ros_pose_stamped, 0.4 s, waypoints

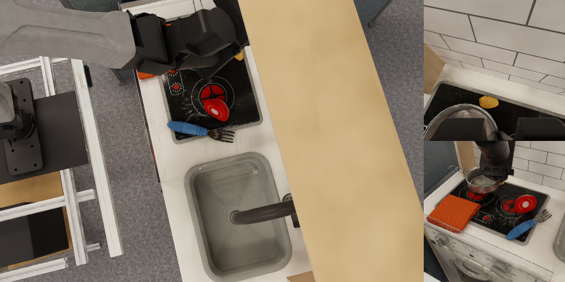R 434 23 55, 64 20 -74, 28 -96 -2, 6. Camera 350 -251 793, 4 16 -99, 97 -23 0
pose: {position: {x: 0.4340, y: 0.0226, z: 0.0547}, orientation: {x: -0.924, y: -0.131, z: -0.354, w: 0.059}}
gripper: {position: 0.0058}

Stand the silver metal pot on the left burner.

pose: {position: {x: 0.4318, y: 0.0398, z: 0.0398}, orientation: {x: -0.922, y: -0.120, z: -0.363, w: 0.054}}
gripper: {position: 0.0000}
